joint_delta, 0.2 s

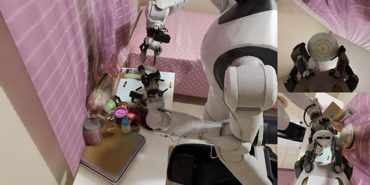R joints 21 -30 -19 -114 -32 -47 12, 346 -60 298, -5 77 -64, 92 28 27, 48. L joints 95 -100 -79 -93 -32 13 -62, 352 -52 263, 42 -80 43, 46 59 66, 95. Camera 174 754 936, 19 -68 -71, -97 -26 -1

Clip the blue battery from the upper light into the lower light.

R495498500496498508499499 L500500500500500500500465
